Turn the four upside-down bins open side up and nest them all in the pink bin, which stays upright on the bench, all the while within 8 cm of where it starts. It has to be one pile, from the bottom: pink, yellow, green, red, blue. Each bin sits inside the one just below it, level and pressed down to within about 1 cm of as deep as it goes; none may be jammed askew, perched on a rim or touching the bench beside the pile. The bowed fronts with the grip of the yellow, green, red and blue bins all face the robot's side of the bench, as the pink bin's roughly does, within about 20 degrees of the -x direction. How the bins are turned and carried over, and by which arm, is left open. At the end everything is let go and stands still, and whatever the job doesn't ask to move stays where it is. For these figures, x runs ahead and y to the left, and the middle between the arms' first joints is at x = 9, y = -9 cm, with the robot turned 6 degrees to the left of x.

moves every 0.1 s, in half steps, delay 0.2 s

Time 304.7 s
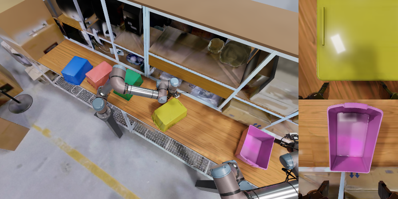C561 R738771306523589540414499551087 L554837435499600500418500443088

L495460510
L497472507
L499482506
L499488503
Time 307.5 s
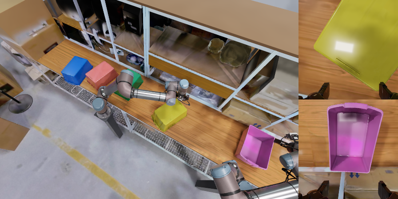C561 R738771306523589540414499551087 L582825427511599509411506545088

L555494468516572499500
L547496473514562500500
L537498477512550500500
L527498483508536502500
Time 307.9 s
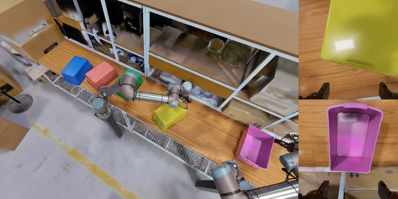C561 R738771306523589540414499551087 L589823423515598511430503572088

L519500488506522501500
L510500494503512501500
L507502496501506502500
L503502498
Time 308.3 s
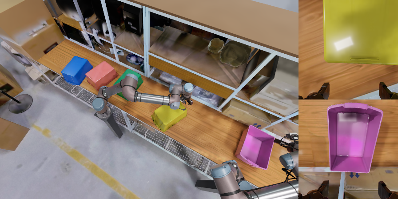C561 R738771306523589540414499551087 L592823421517598512440500580088

hold
hold
hold
hold
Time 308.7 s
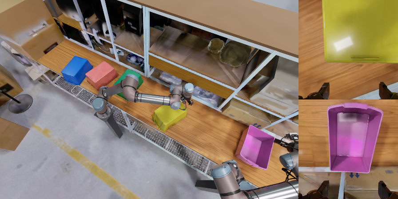C561 R738771306523589540414499551087 L593823421516598512442500582088

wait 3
L500512500
L501524502
L501536502
L501544502
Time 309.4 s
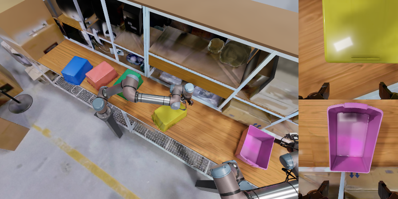C561 R738771306523589540414499551087 L593824421516598512442500581088

L501548502
L502548503
L501550502
L499550503
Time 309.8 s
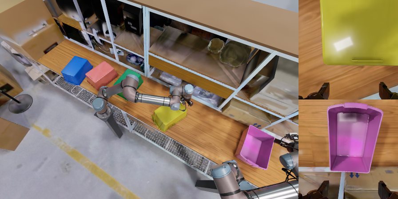C561 R738771306523589540414499551087 L593829421516598512442500581088

L499550503
L499552503
L499552503
L499552503
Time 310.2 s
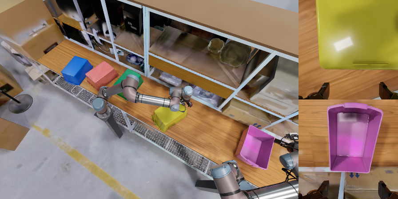C561 R738771306523589540414499551087 L593834421516598512442500581088

L499544503
L490534495
L479526489
L481516488
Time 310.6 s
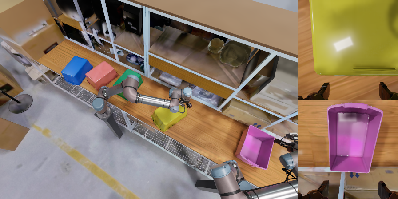C561 R738771306523589540414499551087 L593839421516598512442500581088

L479504478501504497500
L479498473501506497500
L479498466502510499500
L477496463500512500500
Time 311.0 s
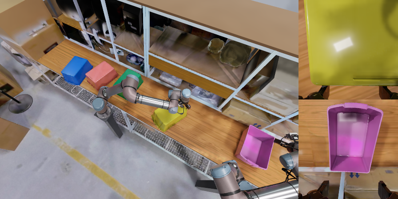C561 R738771306523589540414499551087 L591842419516598512442500582088

L476498458500514500500
L476498458500514500500
L475498457500514500500
L479496463500512500500
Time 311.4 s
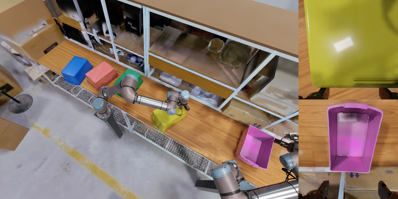C561 R738771306523589540414499551087 L588842415517598511446500584088

L478496464500512500500
L478496464500512500500
L474496462500512500500
L473496460500512500500
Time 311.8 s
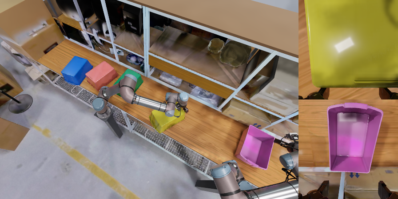C561 R738771306523589540414499551087 L585842410518598510451500587088

L472496459500512500500
L472496459499514498500
L472498459499514498500
L477498467499512498500
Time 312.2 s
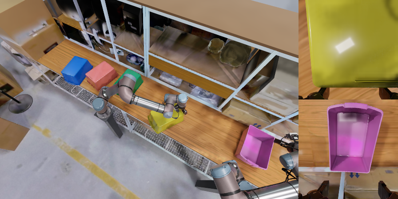C561 R738771306523589540414499551087 L583842406518598510455500589088

L475498468500512500500
L474498469500512500500
L472496466500512500500
L469496465500512500500
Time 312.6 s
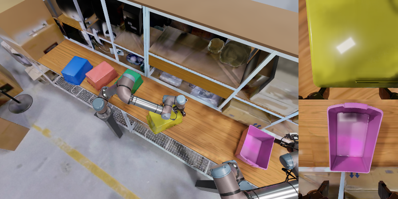C561 R738771306523589540414499551087 L580842401519598508460500591088

L468496464500512500500
L468496464500512500500
L467496462500514500500
L474498469500512500500
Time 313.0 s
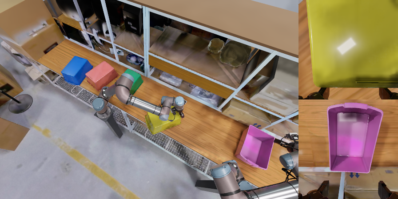C561 R738771306523589540414499551087 L576842396519598507465500594088

L472498470500512500500
L470498471500512500500
L469498470500512500500
L465496467500512500500
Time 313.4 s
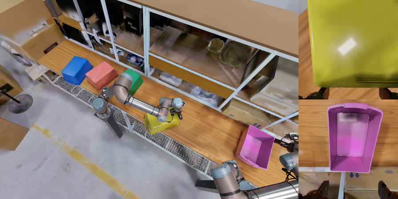C561 R738771306523589540414499551087 L572842393519598506469500595088

L464496466500512500500
L464496466499514498500
L463496467499514498500
L470498474501512497500
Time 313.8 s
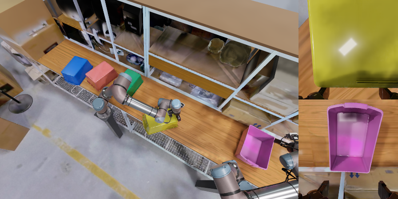C561 R738771306523589540414499551087 L568842389519598505474500597088

L470498474502512499500
L467498474500510500500
L466498472500512500500
L463498471500512500500
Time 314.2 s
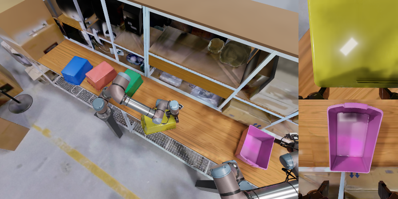C561 R738771306523589540414499551087 L565842385520598504479500598088

L460498471500514500500
L460498471500514500500
L460496471500514500500
L469496477500510500500
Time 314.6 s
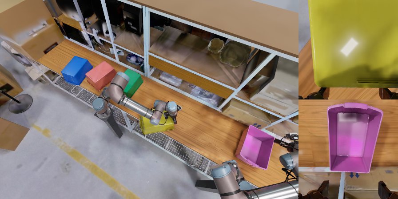C561 R738771306523589540414499551087 L560842382520598503484500599088

L476492484500506500500
L482488490
L492476495
L499466498
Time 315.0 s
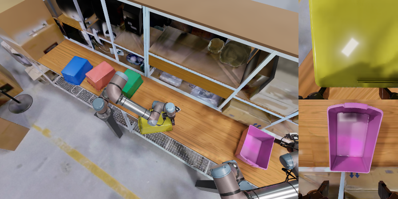C561 R738771306523589540414499551087 L557842379520598503488500599088

L504460500
L510452501
L513448501
L513448501
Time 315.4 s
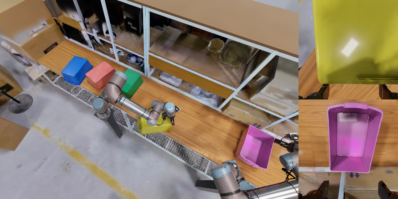C561 R738771306523589540414499551087 L556839378520598503488500599088

L514446503
L514448503
L509458504
L507470503
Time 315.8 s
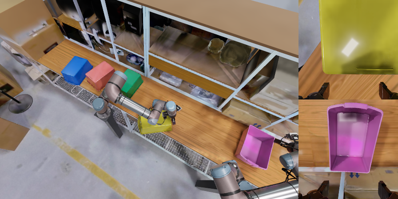C561 R738771306523589540414499551087 L558834378520598503488500599088

L504480502
L501488502
L501492502
L501494502
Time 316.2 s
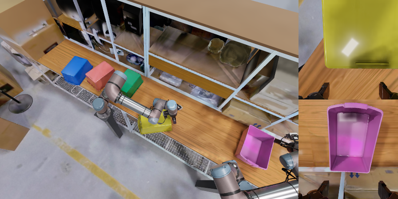C561 R738771306523589540414499551087 L559830379520598503488500599088

hold
hold
hold
hold
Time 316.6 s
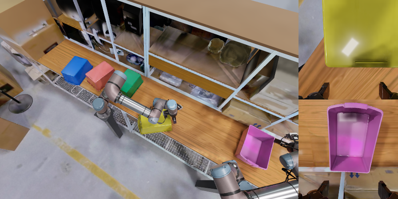C561 R738771306523589540414499551087 L559829379520598502488500599088

hold
L499500513500498500500
L494498554498486501500
L484492614497470502500
L467488688495448503500
L443482763493428504500
L449486723493438504500
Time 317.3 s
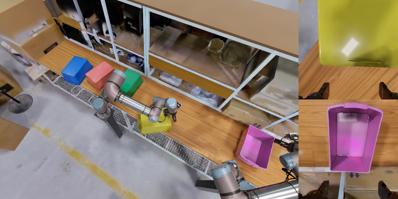C561 R738771306523589540414499551087 L558828387520598503481501598088

L418482769492422505500
L434488700493442504500
L397484754492422505500
L415490695495440503500
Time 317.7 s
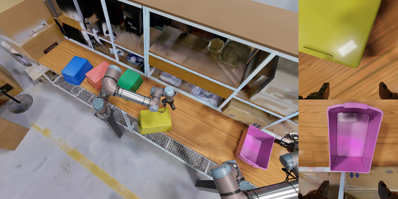C561 R738771306523589540414499551087 L552826414517598505457503590088

L368486753492418505500
L390490694493436504500
L337488749490412504500
L368492689492432503500
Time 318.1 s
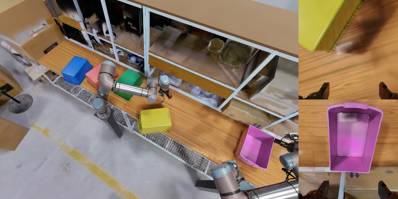C561 R738771306523589540414499551087 L539824445514599507429505571088

L309490733490408504500
L346494677492430503500
L283494712490406504500
L328496658492428503500
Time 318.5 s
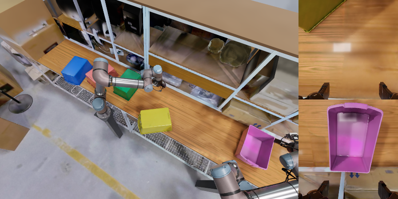C561 R738771306523589540414499551087 L521822471510599507410506544088

L267496682492406503500
L317498634494428501500
L258500649492406503500
L311502609492428503500
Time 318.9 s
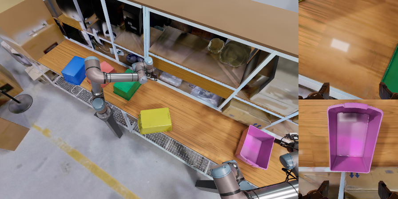C561 R738771306523589540414499551087 L497821493507600507401506510088

L258504614490410504500
L313504582492430503500
L266506583492414503500
L236510572492404503500
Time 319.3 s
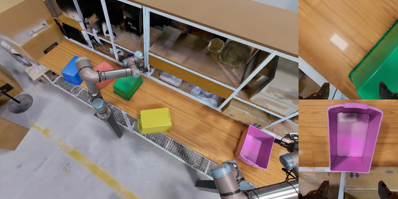C561 R738771306523589540414499551087 L471821508504600506403505476088

L283510553492420503500
L268512540492414503500
L274512524492416503500
L280514511492418503500
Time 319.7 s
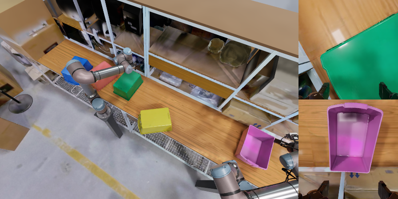C561 R738771306523589540414499551087 L447822515502600504415503447088

L304514500494426501500
L350512495496444500500
L401510493496462500500
L444506493497478499500
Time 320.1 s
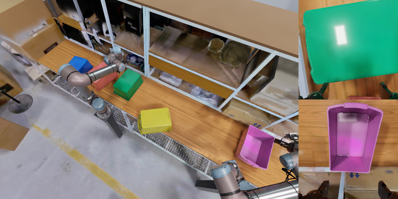C561 R738771306523589540414499551087 L421823518500600501437501422088

L471504495497488499500
L486504497
L493504497
L496504498
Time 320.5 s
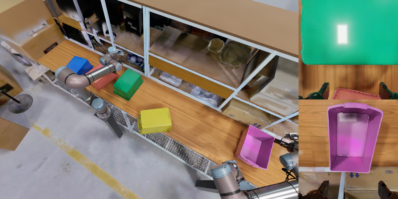C561 R738771306523589540414499551087 L412823517500600500448500415088

L499504498
hold
hold
hold
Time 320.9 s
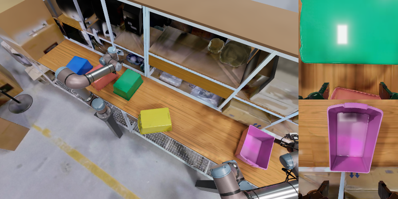C561 R738771306523589540414499551087 L411824517500600500448500414088

R499500503
R496502517497498499500
R491506534497494499500
R482510558494490499500
R473512585492488498500
R460516613491484496500
R442518638491482494500
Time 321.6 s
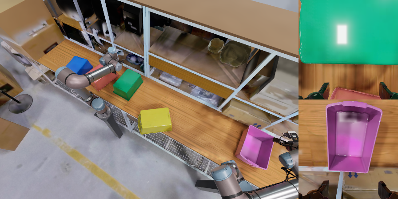C561 R737771309522589539413500549087 L412824517500600500448500414088

R422522662492480491500
R396526681495480489500
R370528695496478486500
R339530703500478486500
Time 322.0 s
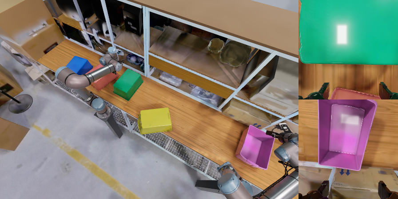C561 R731774324521590537410504543087 L412824517500600500448500414088

R367524657501484487500
R346524653504484488500
R327526646507484489500
R300528647510484489500
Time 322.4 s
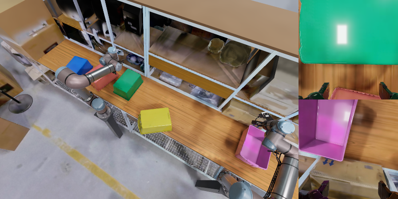C561 R715777347523590538407509535087 L412824517500600500448500414088

R280528638512482490500
R326522602512486493500
R328520587513488494500
R341518569511490495500
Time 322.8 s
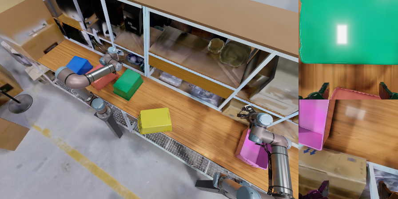C561 R690781366524587543405513528087 L412824517500600500448500414088

R354516557512490497500
R382514541508492497500
R420510527506494499500
R453506515
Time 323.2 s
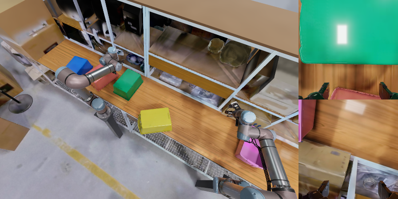C561 R674783373524585548404513525087 L412824517500600500448500414088

R475502509
R489500505
R495500503
hold
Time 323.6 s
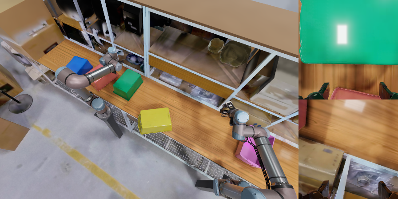C561 R666784376523583550404513523087 L412824517500600500448500414088

hold
hold
hold
R492500503
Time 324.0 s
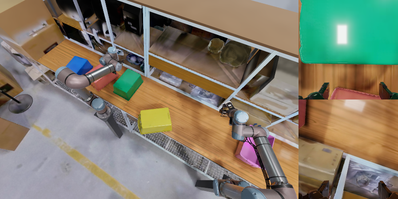C561 R666784376523583550404513523087 L412824517500600500448500414088

R465504508503498501500
R424508517506496499500
R369514525512492500500
R312522528514490500500
R256528521520486502500
R295524513515488502500
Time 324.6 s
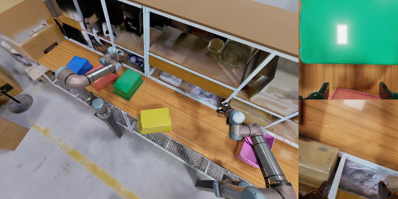C561 R655785379522582553403513521087 L412824517500600500448500414088

R255528498519486504500
R217534475523484507500
R267528474520488506500
R223534447524484511500
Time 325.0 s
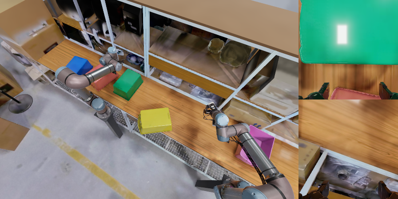C561 R631788380519578559402510517087 L412824517500600500448500414088

R293526453517488508500
R247532420522484512500
R307524433515488509500
R256532393521484515500
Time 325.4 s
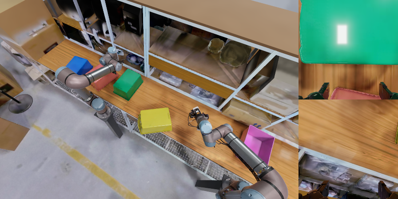C561 R597792375512572568401505512087 L412824517500600500448500414088

R314526414515488512500
R268534372519484519500
R325526395514488515500
R289532352517484520500
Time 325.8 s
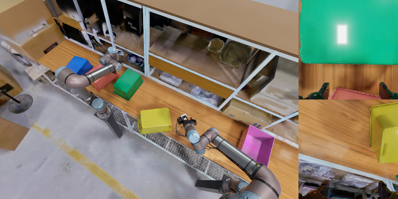C561 R571795364504567574400499506087 L412824517500600500448500414088

R269538312518482524500
R312532340514486519500
R306536312515484524500
R318536300513484525500
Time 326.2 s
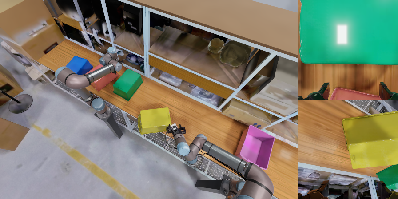C561 R545799346493562578400491499087 L412824517500600500448500414088

R362528341510488520500
R373528336510488520500
R397524355508488516500
R419520378507490515500
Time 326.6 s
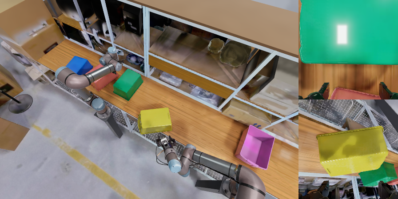C561 R525803325483557581402482492087 L412824517500600500448500414088

R444514415504492510500
R467510447501496506500
R483506473
R491504486
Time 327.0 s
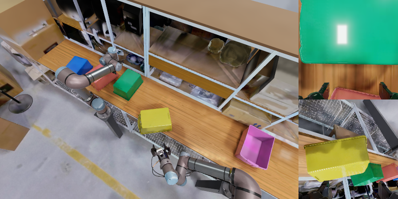C561 R516805313478554581403477488087 L412824517500600500448500414088

R497502495
hold
hold
hold
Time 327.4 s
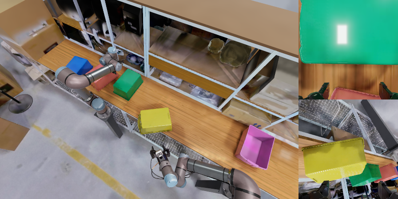C561 R515805310477553581404476488087 L412824517500600500448500414088

hold
R495506503499500503500
R480522513502504511500
R458546527502510522500
R434578541503516536500
R419610556505520549500
R413640564505524561500
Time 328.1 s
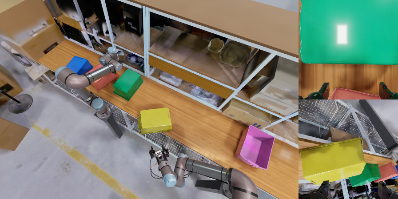C561 R511809312475552582405471490087 L412824517500600500448500414088

R417664567505526568500
R429680564504526571500
R447686555504524571500
R465678546505522565500
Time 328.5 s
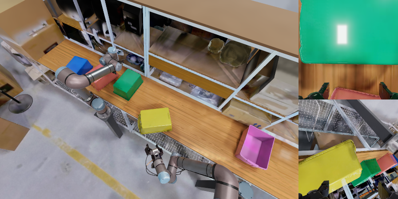C561 R502823318472544585413451497087 L412824517500600500448500414088

R482658535505518556500
R492622524503514543500
R498580515501510528500
R501548509501506516500
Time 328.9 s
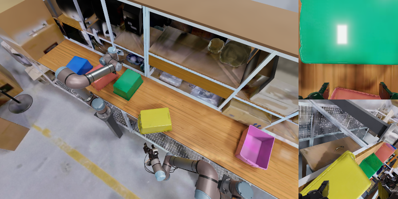C561 R496847324469534589431428504087 L412824517500600500448500414088

R501524506501504509500
R503512505
R502504503
R502502503
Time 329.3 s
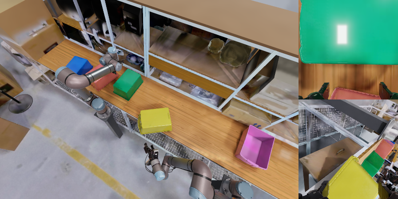C561 R496852325469532590436423505087 L412824517500600500448500414088

hold
hold
hold
R499498510500502504500
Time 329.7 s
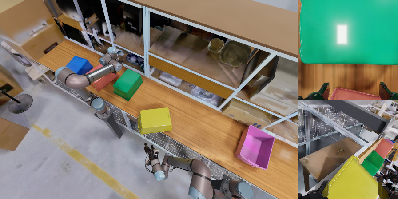C561 R496853326470531590437423505087 L412824517500600500448500414088

R494500532507508519500
R495504564516516540500
R505514594522526562500
R525528612529534581500
R553546615534538592500
